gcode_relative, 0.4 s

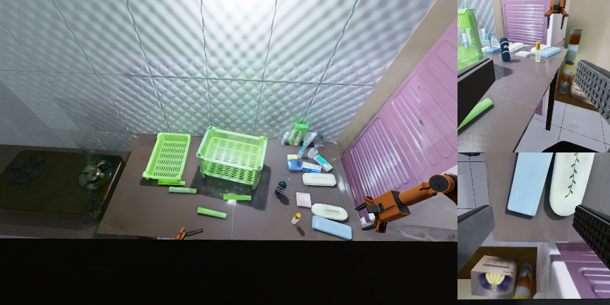R 312 -542 130, 0 15 -99, 100 -4 0, 72. L 223 84 147, 33 -94 -11, -94 -33 0, 73. Base. Camera 57 0 944, 59 0 -81, 1 -100 0

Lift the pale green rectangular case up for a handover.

M100 (base) 18.7 5.5 0.1
